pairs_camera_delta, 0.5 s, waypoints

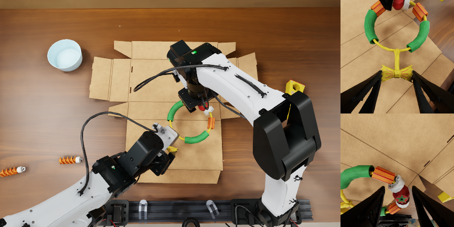R 93 -37 752, 16 30 94, 83 -55 4, 55. L -14 106 723, 47 -14 87, 74 59 -31, 61. Camera 788, 0 -30 -95

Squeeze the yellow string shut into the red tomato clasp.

R: position x=-2 y=-4 z=-32 rotation rx=+0.5 ry=-0.8 rz=+0.2 grip=+1 | L: position x=-14 y=-10 z=+7 rotation rx=+1.1 ry=-4.9 rz=-6.2 grip=-10
